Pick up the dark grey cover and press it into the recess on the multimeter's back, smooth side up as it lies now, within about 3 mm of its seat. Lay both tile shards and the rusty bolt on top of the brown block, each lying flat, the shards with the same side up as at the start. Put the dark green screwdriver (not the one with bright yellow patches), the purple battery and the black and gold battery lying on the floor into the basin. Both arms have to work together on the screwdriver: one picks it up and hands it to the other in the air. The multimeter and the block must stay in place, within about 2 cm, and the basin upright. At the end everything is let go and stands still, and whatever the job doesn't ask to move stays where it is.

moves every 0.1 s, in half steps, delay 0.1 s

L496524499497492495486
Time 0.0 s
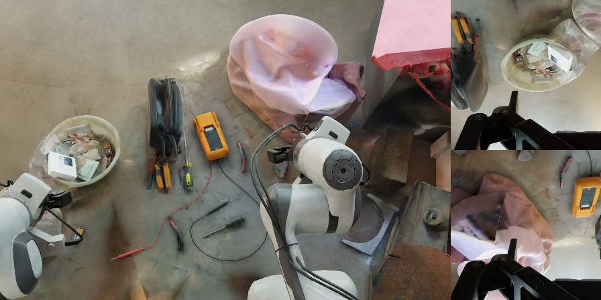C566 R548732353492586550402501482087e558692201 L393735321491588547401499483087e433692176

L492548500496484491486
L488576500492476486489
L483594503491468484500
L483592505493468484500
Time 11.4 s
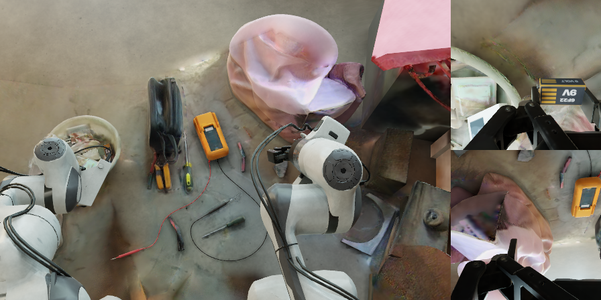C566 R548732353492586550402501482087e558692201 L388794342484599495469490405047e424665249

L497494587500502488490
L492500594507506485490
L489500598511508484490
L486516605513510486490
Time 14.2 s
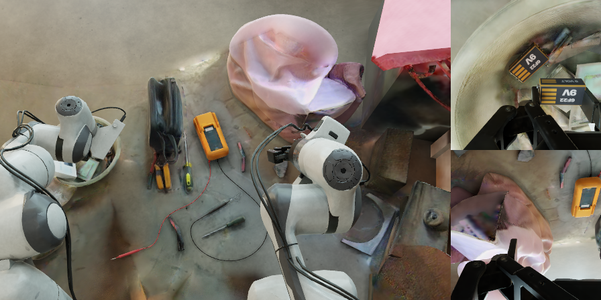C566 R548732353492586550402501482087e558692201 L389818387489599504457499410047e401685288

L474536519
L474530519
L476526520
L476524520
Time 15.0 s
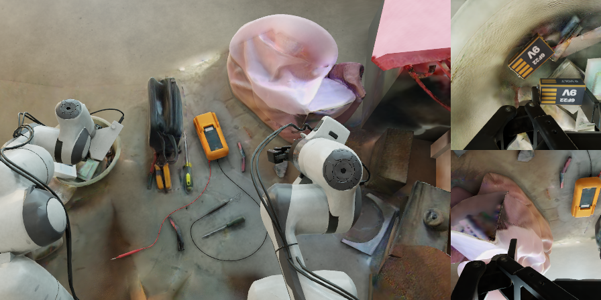C566 R548732353492586550402501482087e558692201 L386823389488599506458501409047e399689291

L502496500
L502494498
L501496496
L501496496
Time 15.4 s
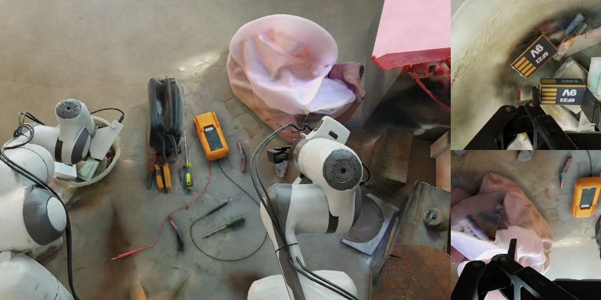C566 R548732353492586550402501482087e558692201 L386823390488599507458501409047e399689291

L501496496
L501496496
L501496496
L501496496
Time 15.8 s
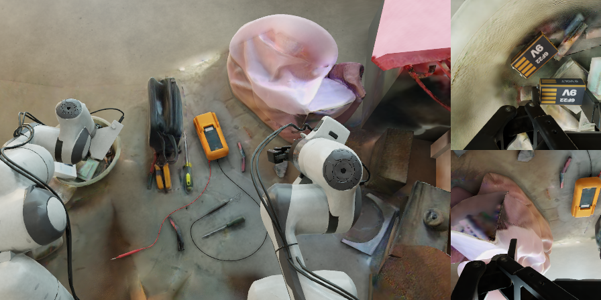C566 R548732353492586550402501482087e558692201 L386823390488599507458501409047e399689291

L501496496
L501496496
L501496494
L501498494
L501498494
L501500494
L501500494
L501500494
L501500494
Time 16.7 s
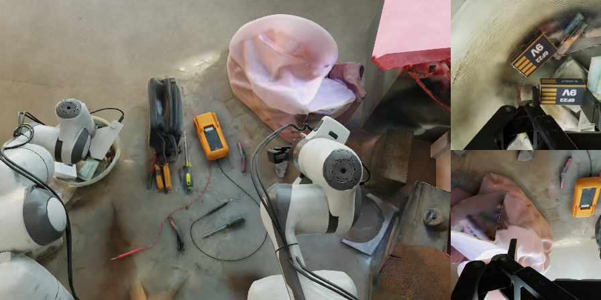C566 R548732353492586550402501482087e558692201 L386822390488599507458501409047e399689291

hold
L500498498500498500515
L500498500500498500515
L500498500500500500515
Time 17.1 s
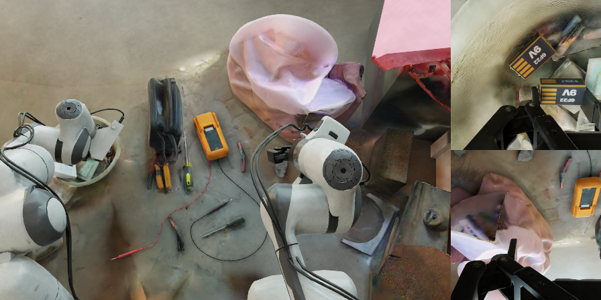C566 R548732353492586550402501482087e558692201 L386822389487599507458501409055e399689291

L500500500500500500507
hold
hold
R511526496494496497476 L500472500
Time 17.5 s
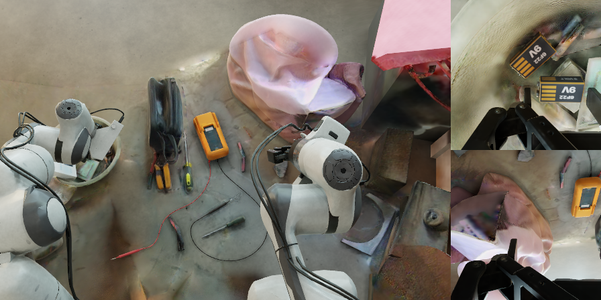C566 R548732353492586550402501482087e558692202 L386822389487599507458501409062e400688290

R522552494489492494476 L500442500
R534578490483488491479 L500416492
R545594490480486488489 L500400480
R549598491480486488500 L499396471
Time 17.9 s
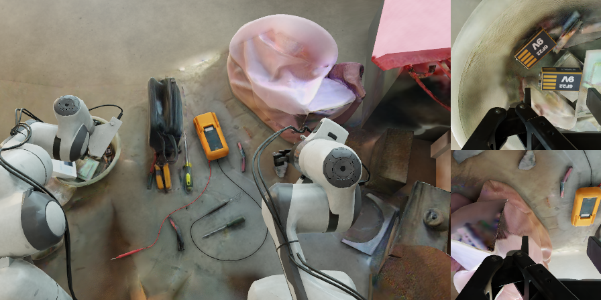C566 R550741351492589544403503478063e558690203 L386813390486599508459502409062e401685287

R540574494486490489500 L502424470
R542572496485488491500 L499438451496504497500
R545574497487488491500 L499448435495504495500
R550584495485486491500 L497448420495504495500
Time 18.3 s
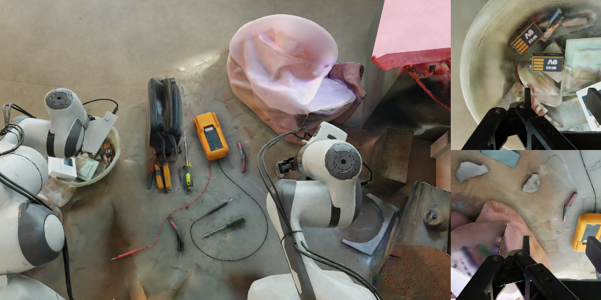C566 R554752350493593536404504472063e559686207 L386802386486599507459501409062e404678279

R543570498489488494500 L495456432497504495500
R543572498489486496500 L496452426
R547576499489486496500 L499448422
R552584496486484497500 L498444414
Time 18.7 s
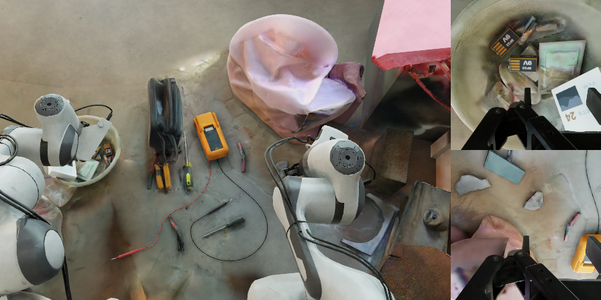C566 R559763349492596528406503466063e559682212 L385796376487599506460501409062e408673270

R544570496490488498500 L499452431
R545572497490486498500 L498448426
R547576497490486498500 L500446425
R552586494488484498500 L500442418
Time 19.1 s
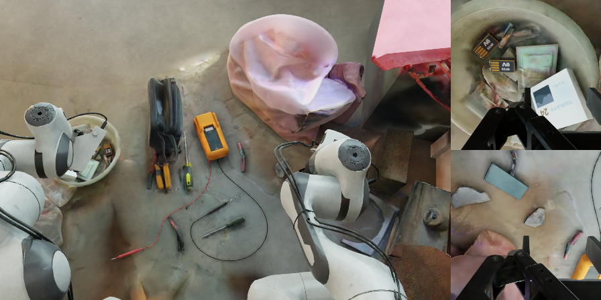C566 R564773347490597522408500460063e561677219 L384789365487599506460500408062e414668260

R544572494491486496500 L499450435
R544574494489486494500 L497446432
R544578494489486494500 L498444428
R548586493487484491500 L497440422501504496500
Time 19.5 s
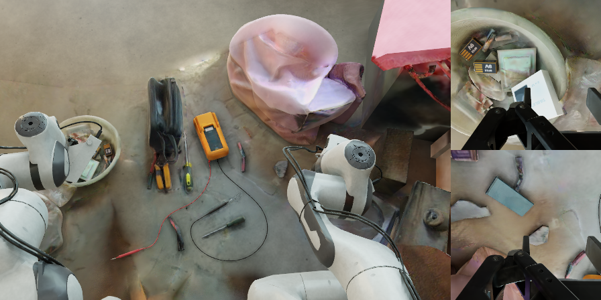C566 R570784346490598515411498454063e562673228 L383783355487599505460500408062e422665250

R540572494491486494500 L496448436501504496500
R540576494489486492500 L498446436501506496500
R540578494490484490500 L500444435501506496500
R544586492488482488500 L502440427501506494500
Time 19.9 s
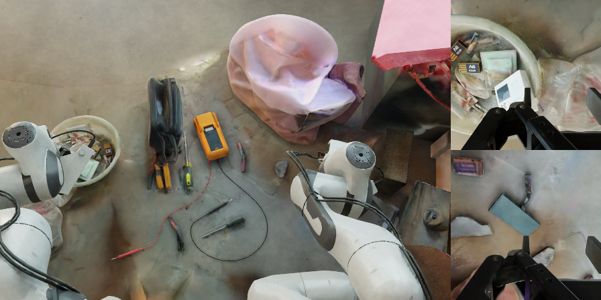C566 R575794344492599509414498449063e562668239 L381777344487599504460498408062e429665240

R538570495490484490500 L503448444503506494500
R533564496490486490500 L505446442505506495500
R533556500492488490500 L508444438505508495500
R535554501492488488500 L509440431503508494500
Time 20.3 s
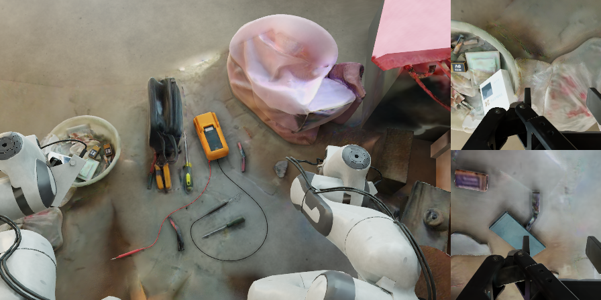C566 R579805342496600503417498444063e562666251 L379770334488599503461498408062e436666230

R532542504494490491500 L510448447505508495500
R526526505495492493500 L511444445505508495500
R519512508499494496500 L511444441505508495500
R514502511 L511438435505508495500e529532414
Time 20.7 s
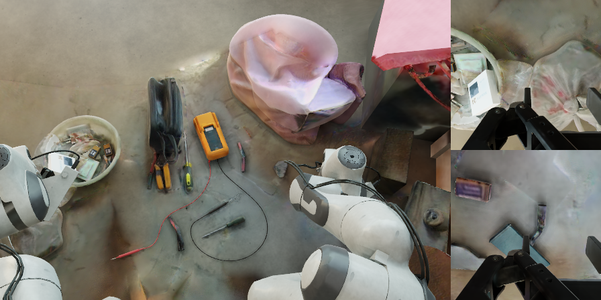C566 R581810341499600499419499442063e561665259 L378764323487599503461497408062e442669219

R510498510 L512448449505508495500e520526429
R511498508 L510446447505508495500
R507498505 L506448446503510496500
R506500503 L502448445503510496500
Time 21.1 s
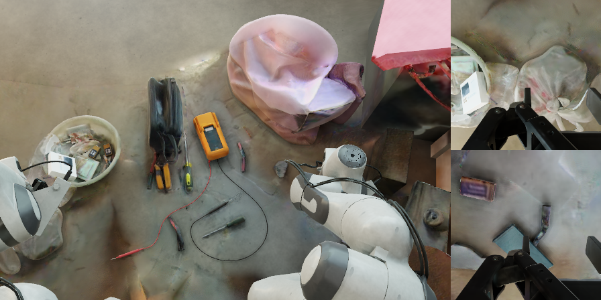C566 R583810342499600500419500441063e561665260 L379757314489599503462499408062e447673210

L499450451503510496500
L501460465502510498500
L499466471502510498500
L500470478502510500500
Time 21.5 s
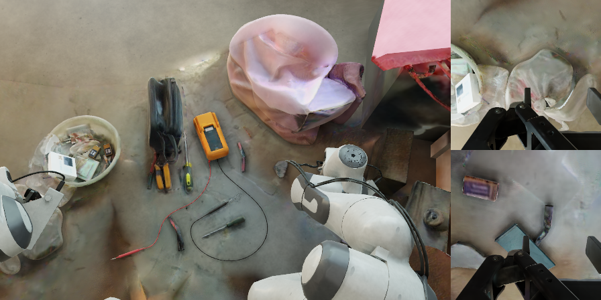C566 R583810342500600500420500440063e562665260 L379752306490599504461500408062e450677204

L498472479502508498500
Re509502496 L497472483502508498500
Re509502496 L497474485502508498500
L494476487500510500500
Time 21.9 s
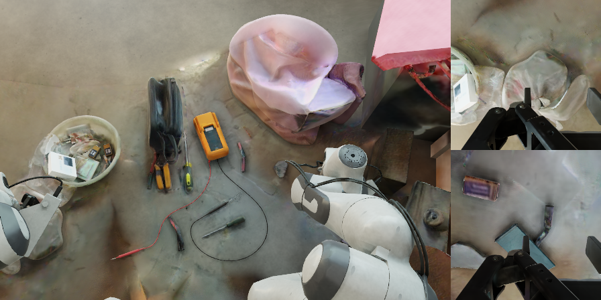C566 R583810342500600500420500440063e562665260 L379750303490599504462500408062e452679201

L494476487500510500500
R496498501 L494476487500508500500
R496498499 L495478493500508498500
L494482497502508498500
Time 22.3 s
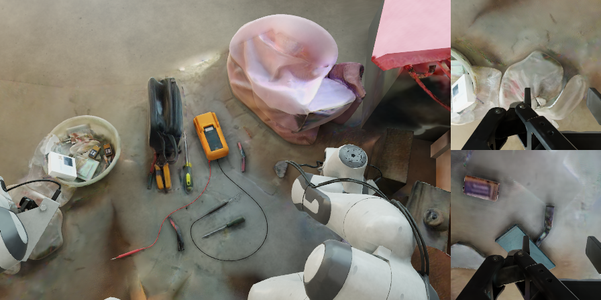C566 R583810342500600500420500440063e562665260 L379748301490599504461500408062e453680199

L494484501500508498500
L494486501500508498500
L493486503500508500500
L493486503500508500500
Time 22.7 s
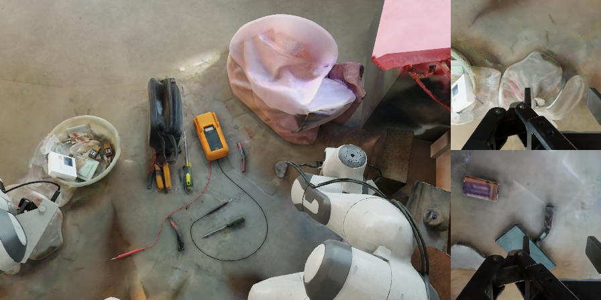C566 R583810342500600500420500441063e562665260 L379748300490599504461500408062e453681198

L495486503500508500500
L495486505
L497488506
L499492504
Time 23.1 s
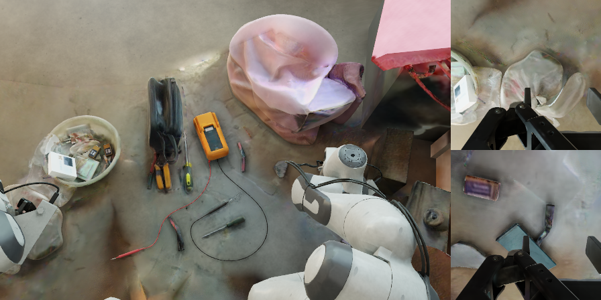C566 R583810343500600501420500441063e563665260 L378747300490599505458500409062e453681198

L501498504
hold
L501502504
L502502502
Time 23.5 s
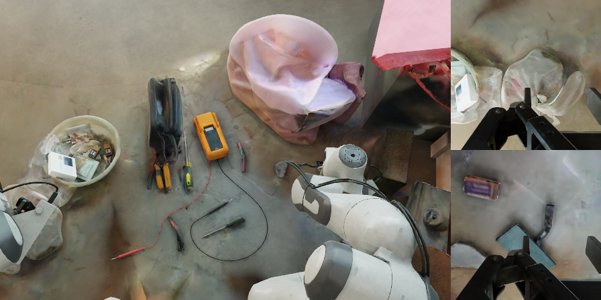C566 R583810342500600500420500441063e563665259 L378746300490599505458500409062e453681198

hold
hold
hold
hold
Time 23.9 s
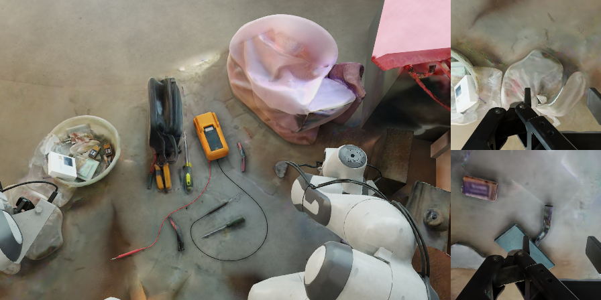C566 R583810342500600500420500441063e563665259 L378746301491599504457500410062e453680199

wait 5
R502520500500500500474
R502538502500500500474
R504550503500500500477
R505546505500500498487
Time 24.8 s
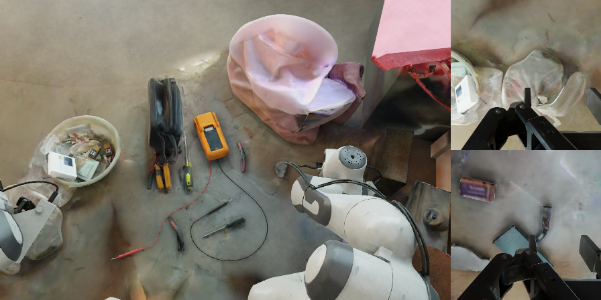C566 R582812341499600500419499441041e563665261 L378746301491599504457500410062e452680199

R507544507
R508540510
R508538510
R509536508
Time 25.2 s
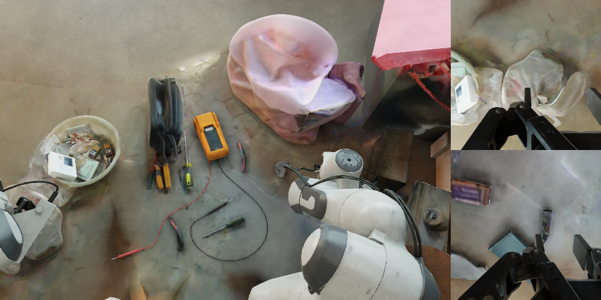C566 R582817341499600500419499441038e562665268 L378746301491599504457500410062e452680199

R511534508
R511534508
R511532508
R513528509
